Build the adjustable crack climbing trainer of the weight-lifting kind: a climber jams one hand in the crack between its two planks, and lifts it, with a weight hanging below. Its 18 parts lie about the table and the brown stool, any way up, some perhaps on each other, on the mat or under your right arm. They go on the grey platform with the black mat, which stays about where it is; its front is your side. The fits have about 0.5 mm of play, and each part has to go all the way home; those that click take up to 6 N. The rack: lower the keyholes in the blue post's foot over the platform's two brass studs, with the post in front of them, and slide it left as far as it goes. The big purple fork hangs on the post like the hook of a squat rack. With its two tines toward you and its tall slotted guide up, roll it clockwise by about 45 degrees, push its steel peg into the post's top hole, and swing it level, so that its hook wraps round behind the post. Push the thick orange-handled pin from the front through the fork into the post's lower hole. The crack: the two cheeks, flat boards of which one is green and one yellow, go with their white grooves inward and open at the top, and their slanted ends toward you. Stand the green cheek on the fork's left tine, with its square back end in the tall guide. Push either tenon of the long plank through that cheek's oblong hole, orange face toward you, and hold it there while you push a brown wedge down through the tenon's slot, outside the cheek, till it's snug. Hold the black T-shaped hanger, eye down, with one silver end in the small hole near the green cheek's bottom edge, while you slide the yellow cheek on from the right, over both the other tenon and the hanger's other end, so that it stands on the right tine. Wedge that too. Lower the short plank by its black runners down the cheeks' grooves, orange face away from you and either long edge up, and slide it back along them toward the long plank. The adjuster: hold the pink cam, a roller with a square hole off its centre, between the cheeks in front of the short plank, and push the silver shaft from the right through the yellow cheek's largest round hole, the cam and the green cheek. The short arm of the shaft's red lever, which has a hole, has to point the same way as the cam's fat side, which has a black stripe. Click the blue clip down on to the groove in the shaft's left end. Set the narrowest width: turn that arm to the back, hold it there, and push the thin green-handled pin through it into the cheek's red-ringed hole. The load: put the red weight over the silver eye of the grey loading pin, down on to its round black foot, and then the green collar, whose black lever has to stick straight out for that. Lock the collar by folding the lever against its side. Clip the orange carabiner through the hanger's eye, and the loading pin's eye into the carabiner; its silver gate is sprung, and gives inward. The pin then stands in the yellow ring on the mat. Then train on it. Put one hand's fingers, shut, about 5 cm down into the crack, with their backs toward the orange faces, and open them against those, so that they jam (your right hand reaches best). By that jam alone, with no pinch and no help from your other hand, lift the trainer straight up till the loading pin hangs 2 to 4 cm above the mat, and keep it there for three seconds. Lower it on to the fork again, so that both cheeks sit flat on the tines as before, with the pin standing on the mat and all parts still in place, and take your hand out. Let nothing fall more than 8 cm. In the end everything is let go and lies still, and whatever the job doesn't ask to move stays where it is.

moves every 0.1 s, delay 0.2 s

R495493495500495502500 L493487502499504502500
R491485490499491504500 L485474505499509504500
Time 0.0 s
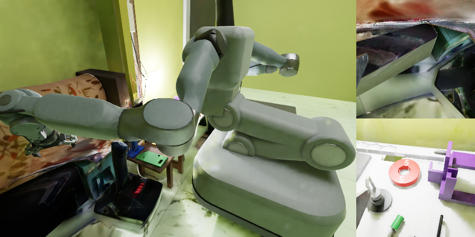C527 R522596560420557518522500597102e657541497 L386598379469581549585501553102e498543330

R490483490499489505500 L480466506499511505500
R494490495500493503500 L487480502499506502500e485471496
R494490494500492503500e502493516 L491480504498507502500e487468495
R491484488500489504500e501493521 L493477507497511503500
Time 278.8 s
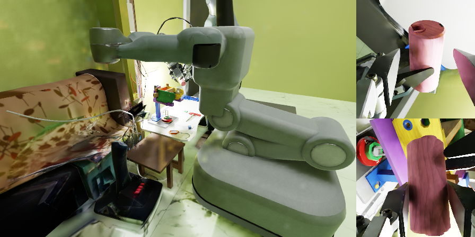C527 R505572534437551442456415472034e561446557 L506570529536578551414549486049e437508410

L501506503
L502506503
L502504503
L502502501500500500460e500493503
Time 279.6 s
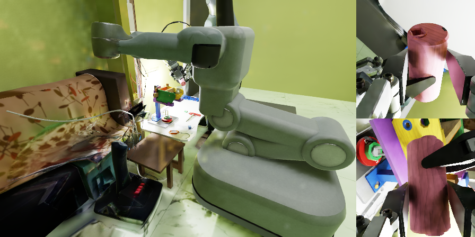C527 R505572534436551442456414472034e561445557 L508573531536578552414549486034e438504413

L501501499500501500468
hold
hold
hold
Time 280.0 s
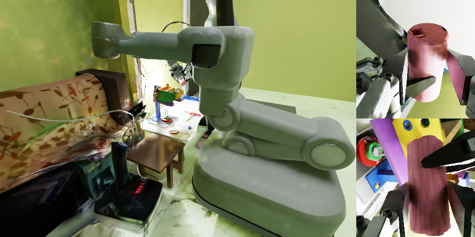C527 R505572533437551442456415472034e561445557 L508573531536578552414549486034e438504413

hold
R500500500500500500514
R500500500500500500514
R499500500500500500513
R499500500500500500505
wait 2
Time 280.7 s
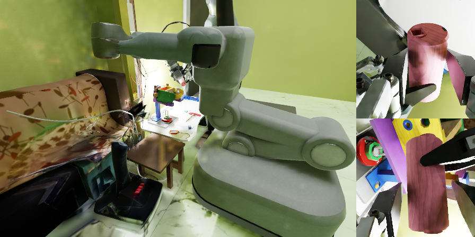C527 R505572534437551442456415472047e561445557 L508573531537578551414549487034e438505413

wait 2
R504497504
R508494507
R513490513
R516487517
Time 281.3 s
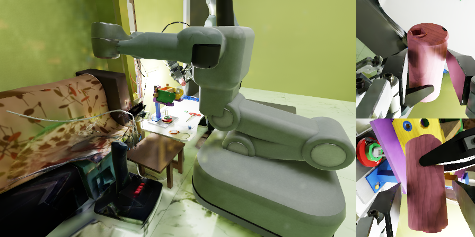C527 R506571534437551442456414473047e561445556 L508573531537578551414549487034e438505413

R510491513
R503497506e510498500
Re508500501
hold
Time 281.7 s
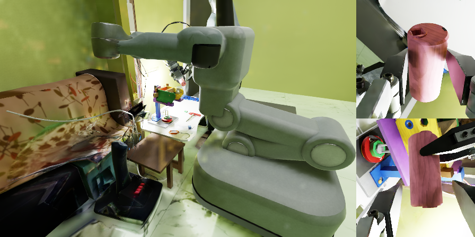C527 R511568539437551442456415473047e564443555 L508573531537578551414549487034e438505413

hold
hold
R507480496500500500540
R513460492500500500540
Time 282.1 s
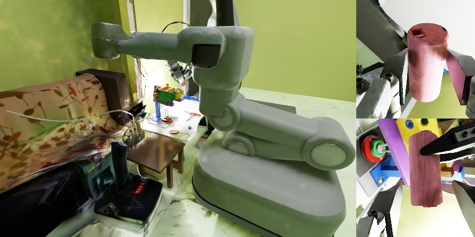C527 R511568539437551442456415472047e567442554 L508573531537578551414549487034e438505413

R515451492500501500540e530467455
R516451492500501500525e536471453
R509470496500501501513
R502490499501501501505
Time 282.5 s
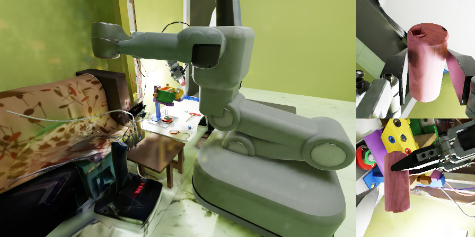C527 R516553536437551442455415473093e572434543 L508573531537578551414549487034e438505413

hold
hold
hold
hold
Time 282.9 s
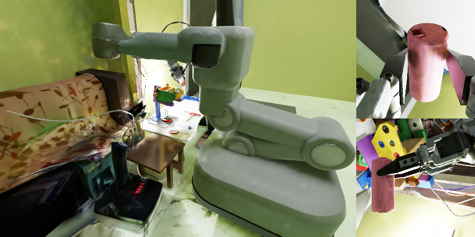C527 R517548535436551442456414473101e578431537 L508573531537578551414549487034e438505413

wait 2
R501501499498495501500e505506511
R504503499496487502500e515516529
R503503503496487502500e518520532
R499501505498494502500e510511517
R498499503
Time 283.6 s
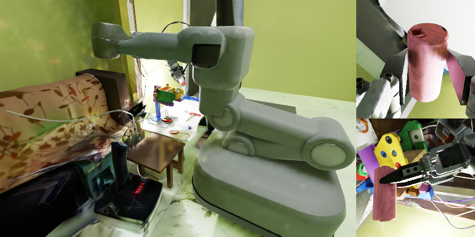C527 R519549534443548434460413471101e580433542 L508573531537578551414549487034e438505413

hold
hold
hold
hold
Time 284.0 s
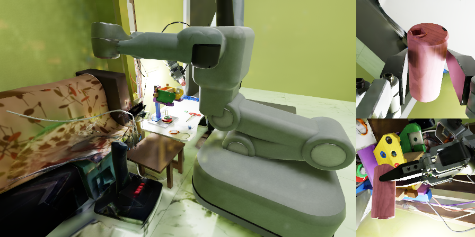C527 R518549535444547432462412471101e582436545 L508573531537578551414549487034e438504412

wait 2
R497503494504497502500 L493490490501502504490
R494506487507495504500 L487481480502505507490
R492506483508494505500 L484475477504507509490
R495503488505496503500 L491484485503505506490
R494505485507495505500 L492487483503507508490e504476482
R491509480512493507500 L488486476503511512490e506470476
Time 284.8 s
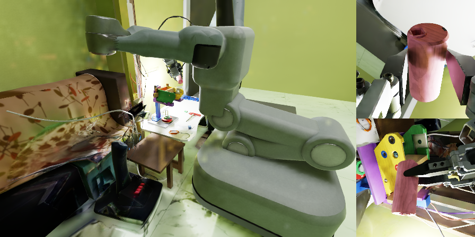C527 R516551531446550432468413461101e583435544 L503567524533579552409542493034e438499404

R489509474513491508500 L486492477503512515490
R488508473513490508500 L492501482502512515490
R489509473513491508500 L498507485501512515490e505481497
R489509473513491508500 L498508487501512515490e506476500
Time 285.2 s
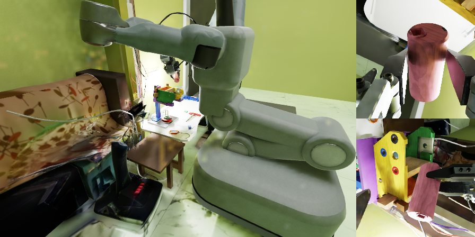C527 R512555524448556436482419444101e584433542 L498563516526582551404525509034e440492397

R494505482507494504500 L497512487500513515490
R499501492 L498514487498513515490
L498512486497512516490e511464512
L496510485497511516490
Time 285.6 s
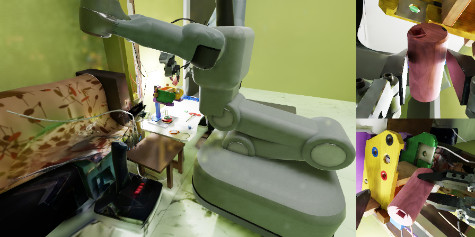C527 R509557516449560438494426433101e584432539 L496567511516586548404504526034e441484397

L492506483496510515490
L493503482495508513490e520458507
L492500487496506511490e520461506
L493499489497505509490
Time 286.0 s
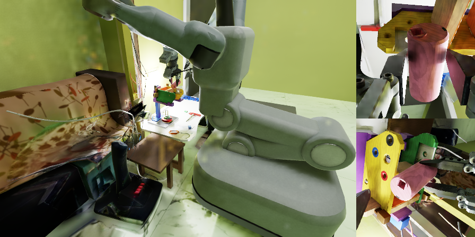C527 R509557516449560439494426433101e584432539 L495570505505590543410486540034e446472400

L494499491498504507490
L497500492498503505490e517474504
L497501493497502504490e522469507
L494499493497502505490
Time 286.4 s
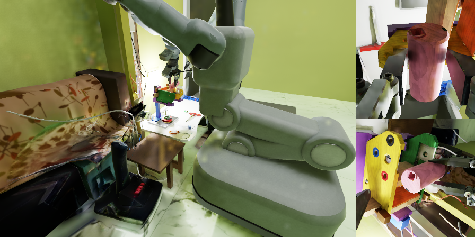C527 R509558516449560439494426433101e584432539 L492570502497592539415477547034e451462402

L495499494498502505490
L496500494498502505490e520476505
L498500495499501504490e525472507
L497499497
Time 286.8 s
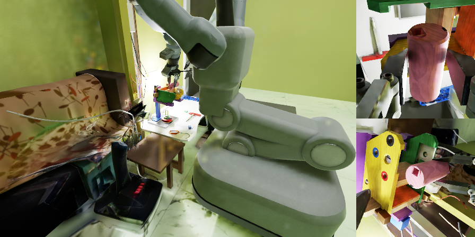C527 R509558516449560439494426433101e584432539 L491570499493593537417474550034e457453404

L498500498
hold
hold
hold
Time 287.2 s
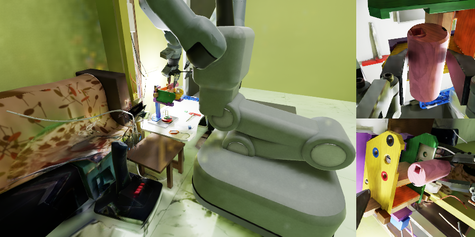C527 R509558516449560439494426433101e584432539 L491569498491593536418472550034e463447405

hold
L500503500
L499505500
L500506500e515486509
L500506500e521481512
L497505499500500502490
L499506499
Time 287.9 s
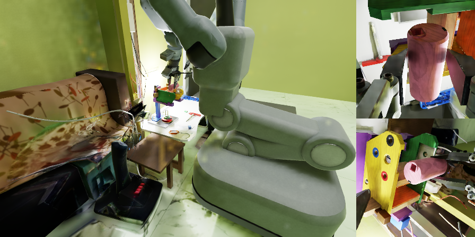C527 R509558516449560439494426433101e584432539 L491571499491593537418472550034e465445408

L501507500
L501509500e506496510
L500510499e506496510
L498509498
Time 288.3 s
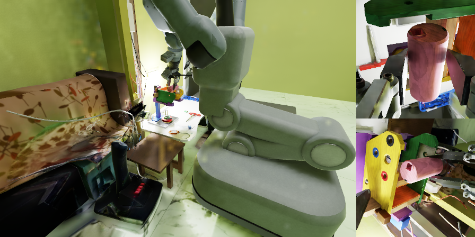C527 R509558516449560439494426433101e584432539 L490574499490592537419471550034e468443411

L499508500
L500508500
L500507500
L500507500
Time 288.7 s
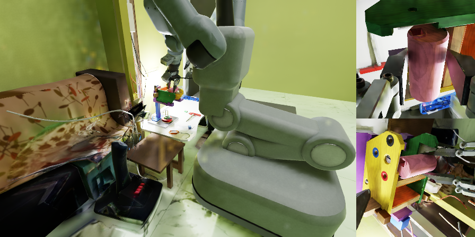C527 R509558516449560439494426433101e584432539 L490577499490592537419471550034e469442414

L500507501
L499507501
L498506501e491508502
L498506501e490509502
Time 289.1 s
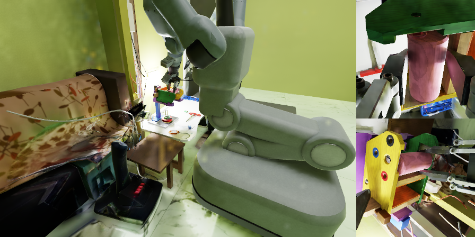C527 R509558516449560439494426433101e584432539 L490579499490593537419471550034e467444416

L500503501
hold
hold
hold
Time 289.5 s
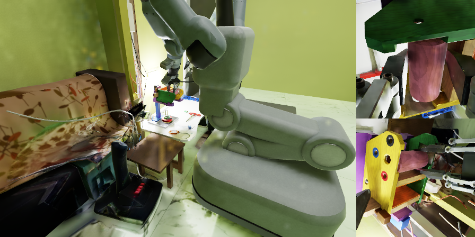C527 R509558516449560439494426433101e584432539 L490581498490593536419471551034e465446417

hold
R504513503504495503460
R508526507509489507460
R508531509509487508460
R508531510509487507460
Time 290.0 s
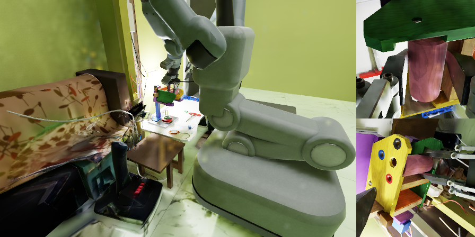C527 R511561516451562439501430429082e583434542 L490581499490593537419471551034e465446417

R508531510510487507464
R508531510510487507476
R508531510510488507490
R508532510510488508500
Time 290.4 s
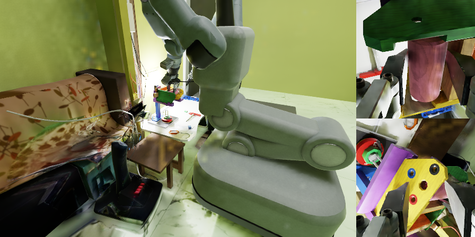C527 R515574520457566439523443421030e580441553 L490581499490593537419471550034e465446417

R508532509509487508500
R508532509509487507500
R507532510510487507500
R508532510510487507500
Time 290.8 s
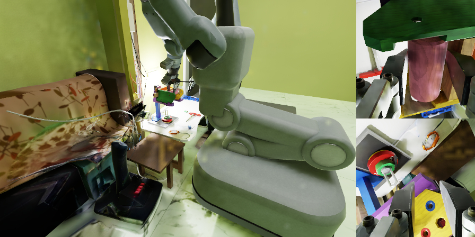C527 R519588524461571441545458421024e576448561 L490581499490593537419471550034e465446417

R508531509510488507500
R508531509510488507500e512526520
R508532509510487508500e519529521
R506531510510488508500
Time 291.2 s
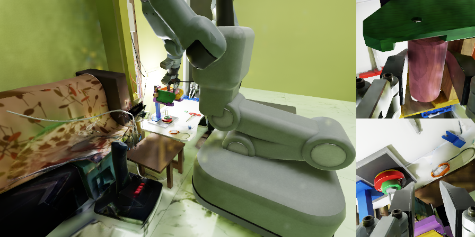C527 R523601528465576445564476427024e572456567 L490581499490593537419471550034e465446417

R507529509509489507500
R506524507507490506500e512523513
R504520506505493504500e515520511
R500511505503497503500
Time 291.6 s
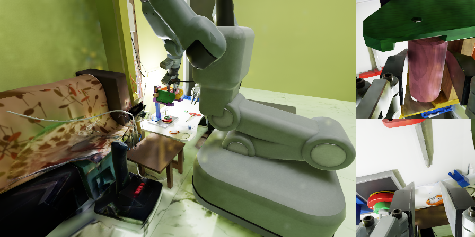C527 R527613531466579449578493438024e576465574 L490581499490593537419471550034e465446417

R501509504503497502500
R502510504504496502500
R502510504503496502500
R502508503502497502500e510510504
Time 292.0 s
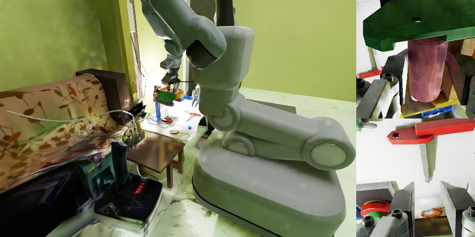C527 R528618532467581451583500444024e580471577 L490581499490593537419471550034e465446417

R501507503502498502500e511509503
R500506503502498502500
R500506504502498502500
R501507503502499501500
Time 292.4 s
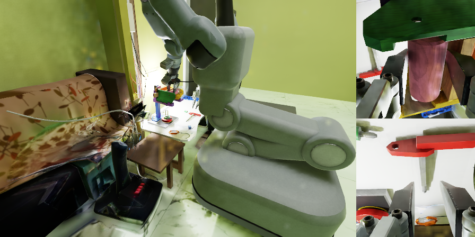C527 R529622533467582453586505448024e582474578 L490581499490593537419471550034e465446417

R501506503502499501500
R500503502
R499501501
hold
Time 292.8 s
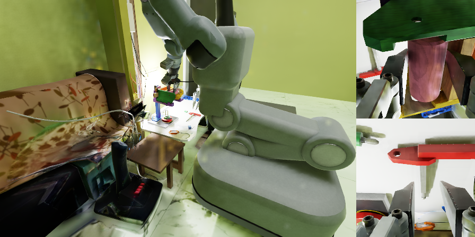C527 R529624534467582454586507450024e582476579 L490581499490593537419471550034e465446417

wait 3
R494512494499500497500
R488524487497500495500
R490518489497500497500
R494514493
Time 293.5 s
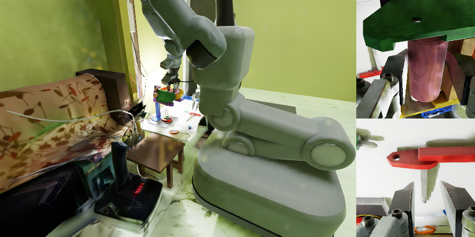C527 R528627532469583453587504450024e581479580 L490581499490593537419471550034e465446417

R495515493
R496513493
R497508496
R498504499501500500476
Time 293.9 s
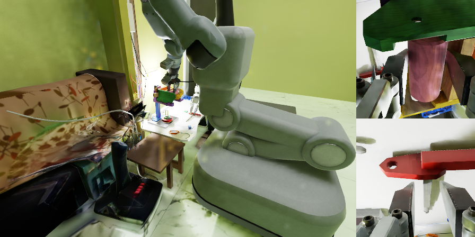C527 R525633529470582451586502450024e577487583 L490581499490593537419471550034e465446417

R499502501501500500476
R500500500500499500486
R500500499500499500493
R500500500500500500493
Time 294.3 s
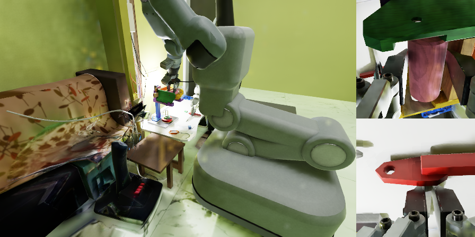C527 R524635528470582452586502450008e576488583 L490581499490593537419471550034e465446417

R500500500500500500493
R500496500
R500492500
R501483500
R501476500
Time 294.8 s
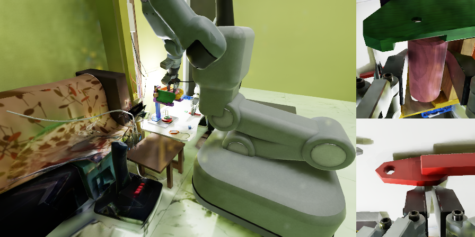C527 R524634528470582452587502450008e577487583 L490581499490593537419471550034e465446417

R502464506
R504455512
R503451515
R503451514
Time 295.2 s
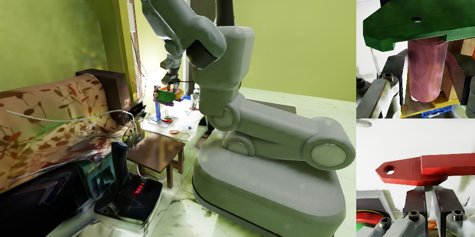C527 R525622529470582451586502450008e581477579 L490581499490593537419471550034e465446417

R499451511499500501493
R495451508e517463472
R484457499499501501493e516473477
R474460490498502502493
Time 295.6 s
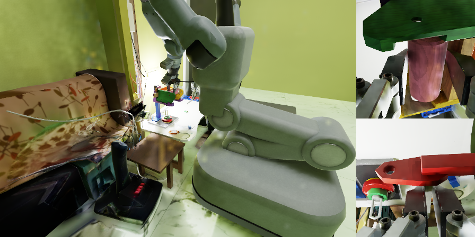C527 R525602534470581450586501450008e585459569 L490581499490593537419471550034e465446417

R472461492498501502493
R472460498498500502493
R483476502e509494492
R494492503e508501499
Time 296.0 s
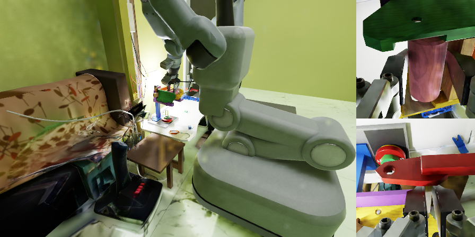C527 R516586531467579448585501447008e589450562 L490581499490593537419471550034e465446417

hold
hold
hold
hold
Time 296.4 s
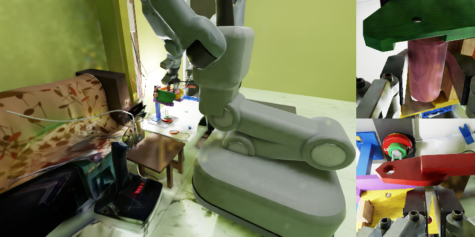C527 R513582532466579448585502448008e590449560 L490581499490593537419471550034e465446417

R499500498
R498500496499501501493
R497499494
R498499493
R497500494
R496500495
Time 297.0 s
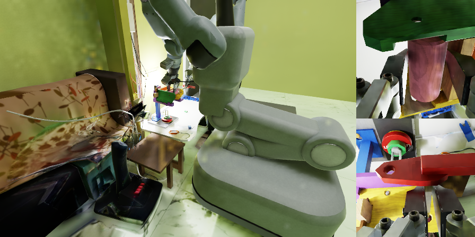C527 R512582530466578448585502447008e591449560 L490581499490593537419471550034e465446417

R497500496
R497500496
R497500495
R497500495
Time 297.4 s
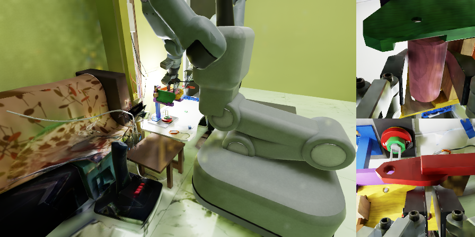C527 R511582528465578448585502447008e590449561 L490581499490593537419471550034e465446417

R498500496
R498500496
R497500496
R497499495
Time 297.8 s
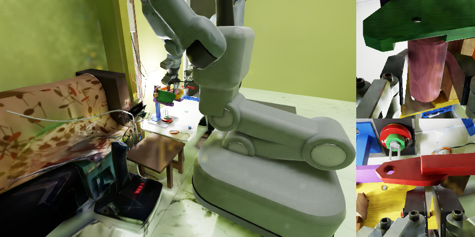C527 R510582527465578448585502447008e590449561 L490581499490593537419471550034e465446417

R498499497
Re502503502
Re502503502
hold
